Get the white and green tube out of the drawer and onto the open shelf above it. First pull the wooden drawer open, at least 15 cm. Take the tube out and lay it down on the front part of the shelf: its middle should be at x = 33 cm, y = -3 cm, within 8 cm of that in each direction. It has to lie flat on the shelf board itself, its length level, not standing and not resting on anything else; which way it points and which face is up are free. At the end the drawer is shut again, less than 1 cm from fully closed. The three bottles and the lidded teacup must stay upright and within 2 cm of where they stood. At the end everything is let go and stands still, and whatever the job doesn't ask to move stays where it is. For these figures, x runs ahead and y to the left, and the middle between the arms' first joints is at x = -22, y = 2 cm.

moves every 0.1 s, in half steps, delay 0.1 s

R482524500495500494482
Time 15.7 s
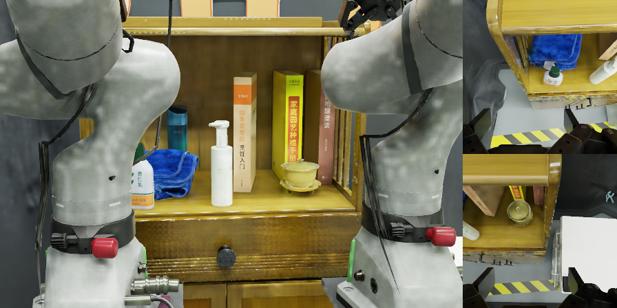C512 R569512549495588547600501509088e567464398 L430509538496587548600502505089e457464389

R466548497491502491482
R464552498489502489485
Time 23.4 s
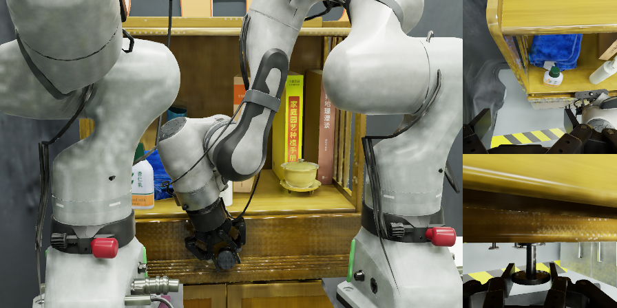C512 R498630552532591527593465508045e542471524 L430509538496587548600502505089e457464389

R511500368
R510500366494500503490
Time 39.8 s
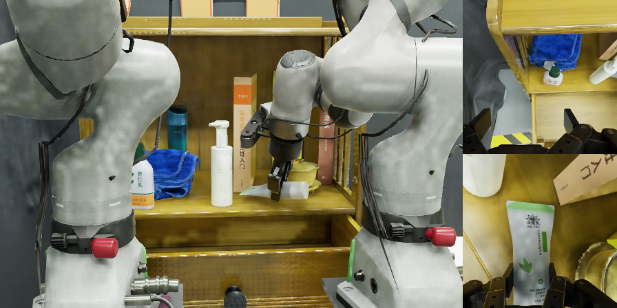C512 R527597584493591542539464585043e566450507 L430509538496587548600502505089e457464389

R496516519
R500510518
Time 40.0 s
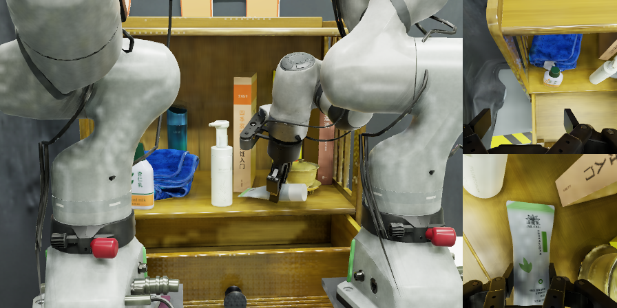C512 R526599584493591541539464585043e566451508 L430509538496587548600502505089e457464389

R502506516
R503502514
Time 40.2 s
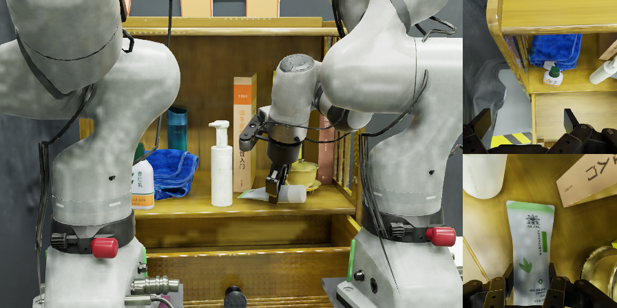C512 R526600584493591541539465585043e566452509 L430509538496587548600502505089e457464389

R503502514
R503502514
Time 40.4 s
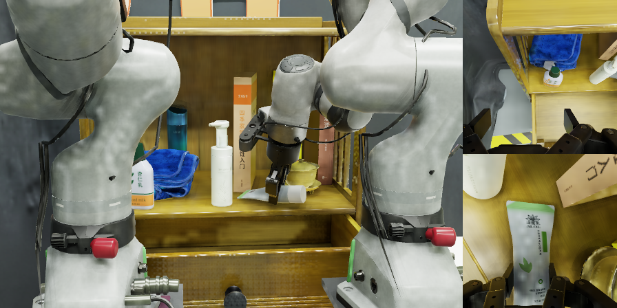C512 R526600585493591541539464585043e566452509 L430509538496587548600502505089e457464389

R501502510
R501502508
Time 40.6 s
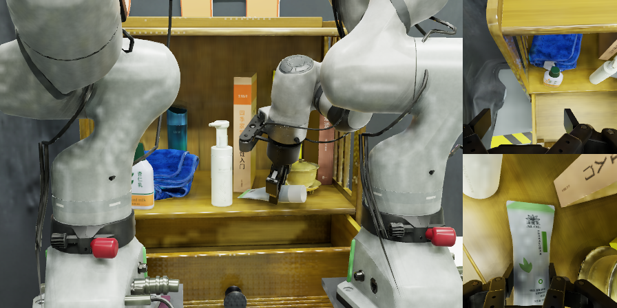C512 R526600585493590543539463584043e566452509 L430509538496587548600502505089e457464389

hold
hold
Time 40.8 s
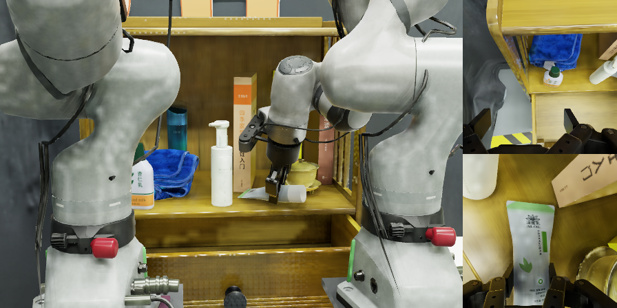C512 R526600586494590543540463584043e566452510 L430509538496587548600502505089e457464389

hold
hold
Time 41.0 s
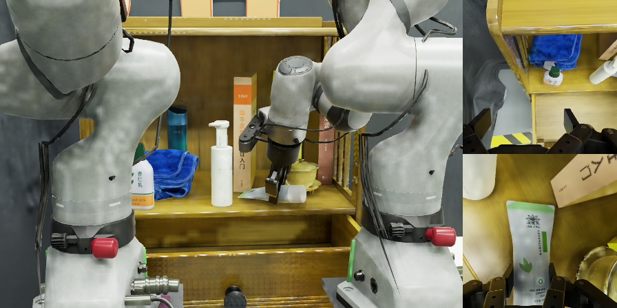C512 R526600586494590543540463584043e566452510 L430509538496587548600502505089e457464389

hold
R500498498500498500522
R500498498500498500522
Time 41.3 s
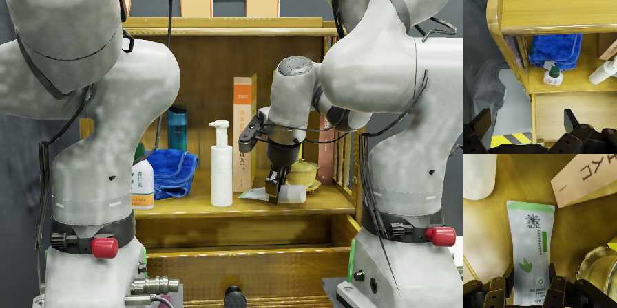C512 R526600586494590543540462584043e566452510 L430509538496587548600502505089e457464389

R500498498500498500522
R500498498500500500514
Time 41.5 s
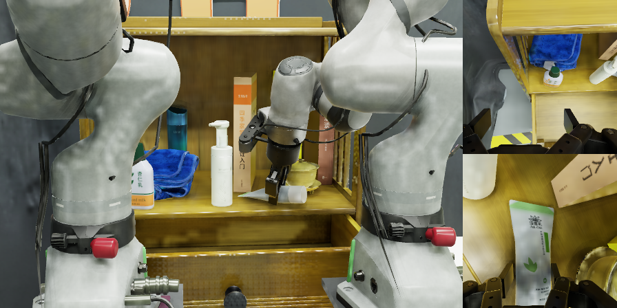C512 R526600586494590543539462584054e566452510 L430509538496587548600502505089e457464389

R502470484498500500505
R505442469
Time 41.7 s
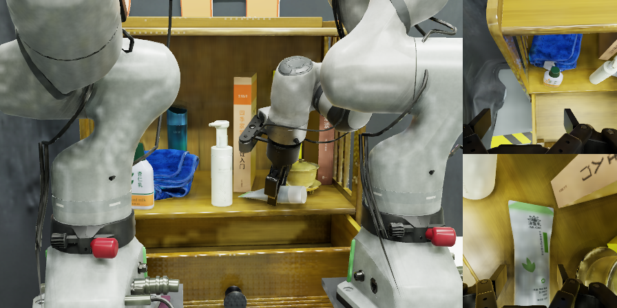C512 R526600586494590543540462584064e566452509 L430509538496587548600502505089e457464389

R497422434498510500500
R494410400500520496500
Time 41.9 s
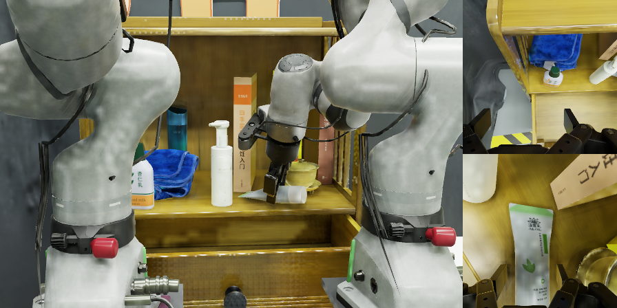C512 R526598586493590542541464584064e566451508 L430509538496587548600502505089e457464389

R486430381499530494500
R483452375499536492500
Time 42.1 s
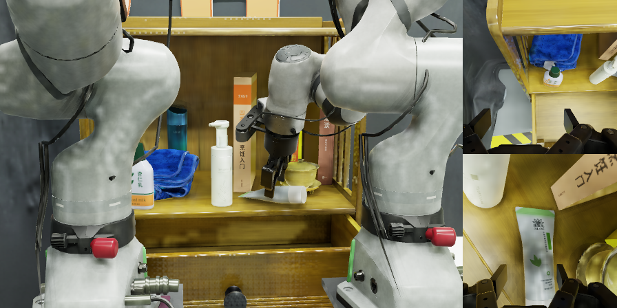C512 R524593581494591542546465582064e564447502 L430509538496587548600502505089e457464389

R491474390501534490500
R491488396499538490500
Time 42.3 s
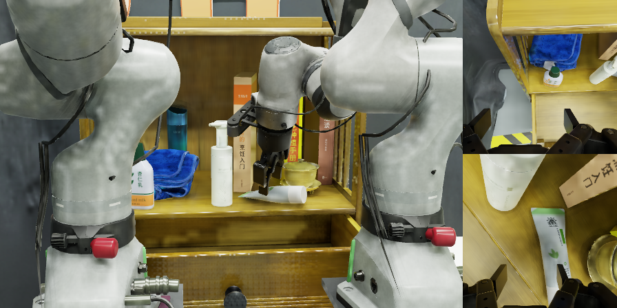C512 R520590571499591541553465577064e560442493 L430509538496587548600502505089e457464389

R492496400499540492500
R493496412499538492500
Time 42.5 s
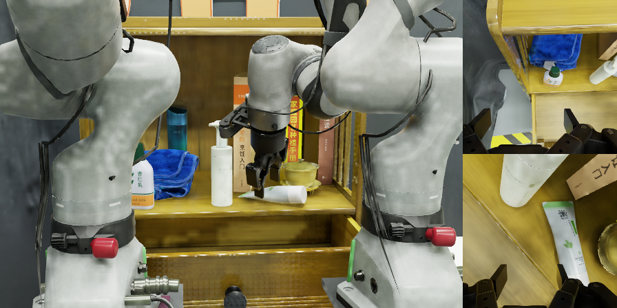C512 R519590566503591541558465574064e558441489 L430509538496587548600502505089e457464389

R491498410499538492500
R488496407499538494500
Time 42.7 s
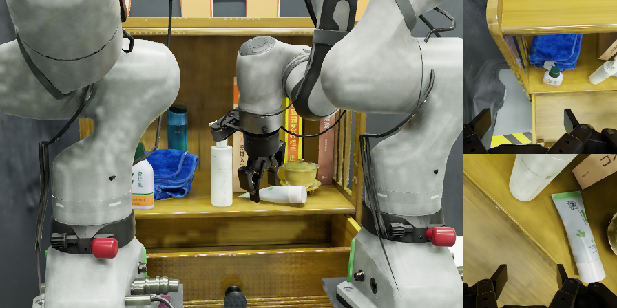C512 R516591558509592539565465567064e555440485 L430509538496587548600502505089e457464389

R489496411499536494500
R488498407501536494500
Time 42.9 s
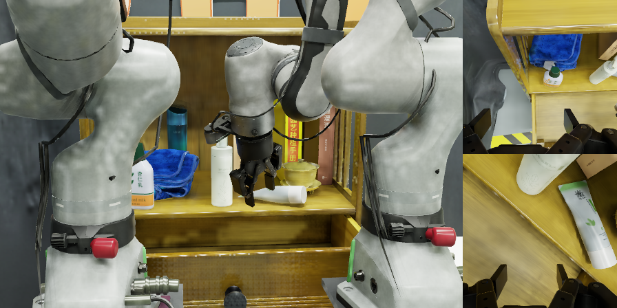C512 R515591553512592537570465563064e554439483 L430509538496587548600502505089e457464389

R488498407502538496500
R488498407502538496500
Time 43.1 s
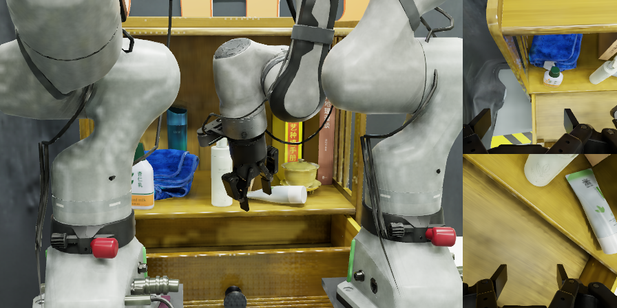C512 R512592545516592535576465555064e552439479 L430509538496587548600502505089e457464389

R488498405502538496500
R486500403502536498500
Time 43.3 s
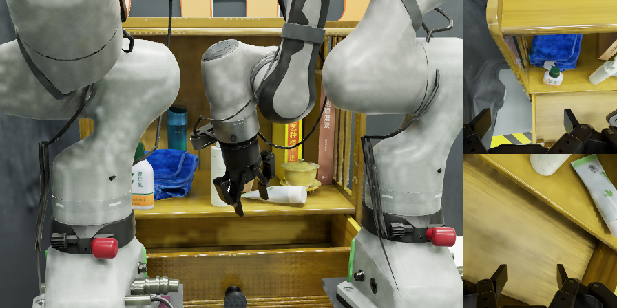C512 R510593540519592534579466550064e551438478 L430509538496587548600502505089e457464389

R486500401502536498500
R497498428502526498500
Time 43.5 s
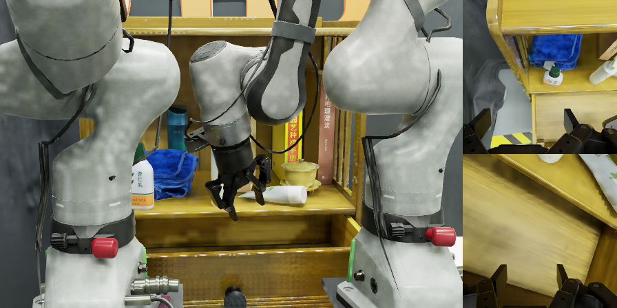C512 R507593533522592531584466543064e549438475 L430509538496587548600502505089e457464389

R497498428502526498500
R494500426502530498500
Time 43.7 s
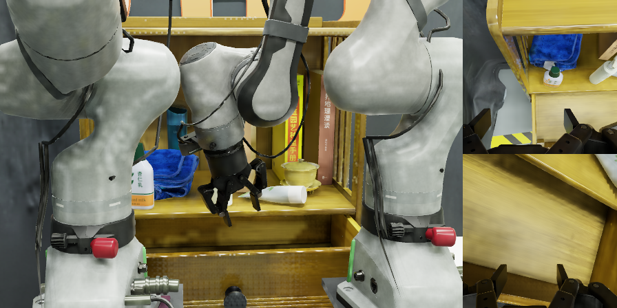C512 R505594526523593530587466536064e548438473 L430509538496587548600502505089e457464389

R489502413502532500500
R495500430502524498500
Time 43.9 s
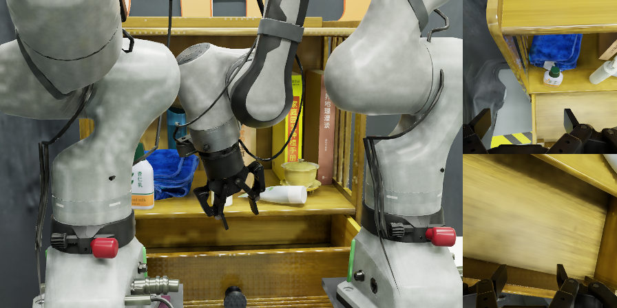C512 R503594522525593528589467531064e547438472 L430509538496587548600502505089e457464389

R494506426502524498500
R494514424502528500500
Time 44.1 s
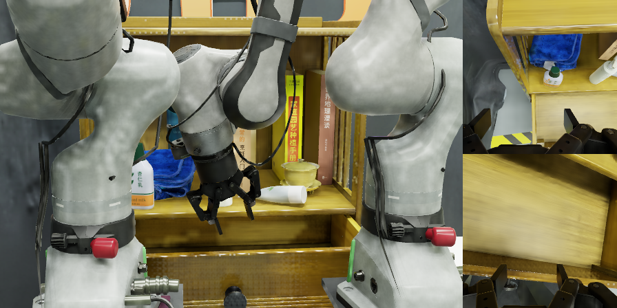C512 R501595517526593527591467526064e546438471 L430509538496587548600502505089e457464389

R489520415500530500500
R495520430498524498500
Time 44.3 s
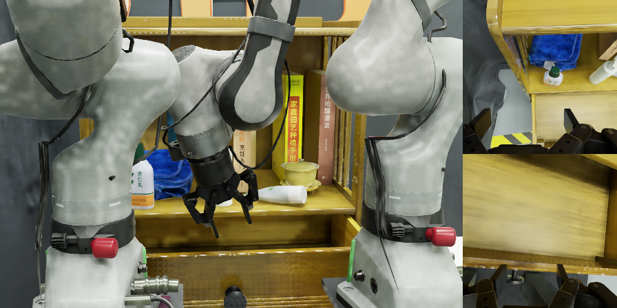C512 R500595512526593527593468520064e546438470 L430509538496587548600502505089e457464389

R498544444498518498500
R500566458500514500500
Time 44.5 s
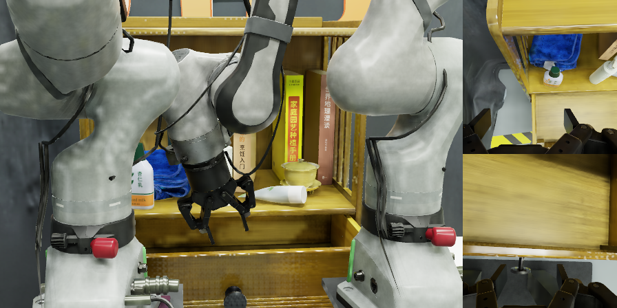C512 R498597507527593526594469514064e544439471 L430509538496587548600502505089e457464389

R498588462500512500500
R498602484498510498500
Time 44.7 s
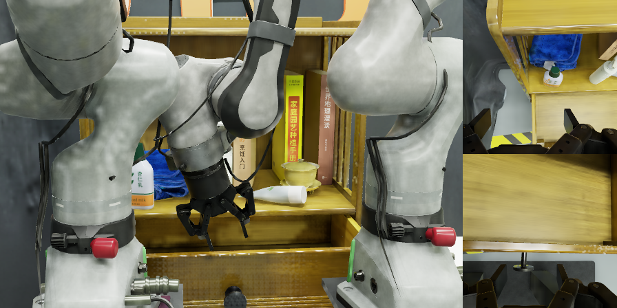C512 R498600505526592528595470512064e543440475 L430509538496587548600502505089e457464389

R497606508498508498500
R498588520498506496500
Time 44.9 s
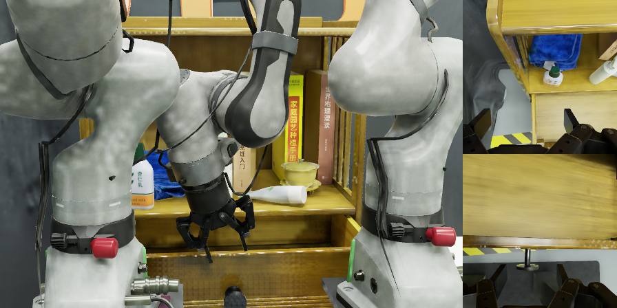C512 R498606504526592528595471510064e539443483 L430509538496587548600502505089e457464389

R498564542498504496500
R496540559497502494500
